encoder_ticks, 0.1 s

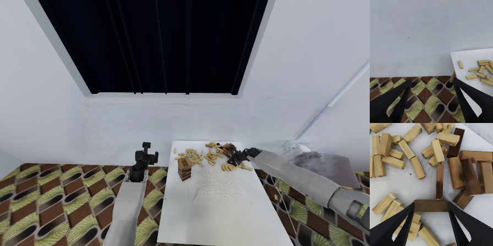R joints -40 -54 64 78 -45 -35 22, 644 -313 18, 37 33 -87, 66 -75 -1, 69. L joints -8 10 4 -116 1 46 1, 581 303 187, 89 8 -46, 1 -99 -15, 89. Torso joints -485. Base. Camera 154 61 769, 79 1 -61, 1 -100 0
1596,1437,2779,2933,1533,1647,2296,69,1956,2167,2090,728,2064,2567,2063,89,-485,0,0,2048

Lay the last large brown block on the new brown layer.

1596,1435,2778,2933,1533,1647,2296,28,1956,2167,2090,728,2064,2567,2063,89,-485,0,0,2048
